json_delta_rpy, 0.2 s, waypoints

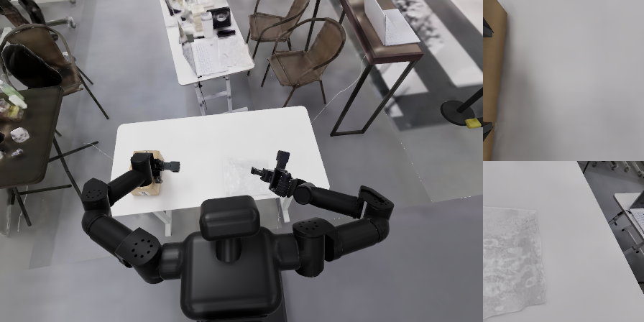R 421 -146 190, 64 36 -68, -2 -88 -48, 106. L 505 376 60, 21 6 -97, -98 6 -21, 80. Camera -102 -39 1286, 47 -1 -88, -7 -100 -2

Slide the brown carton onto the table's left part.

{"right": {"position": {"x": -0.1, "y": 0.0, "z": 0.1}}, "left": {"position": {"x": 2.1, "y": 7.9, "z": 2.0}, "rotation": {"roll": 0.2, "pitch": -0.3, "yaw": 0.1}}}
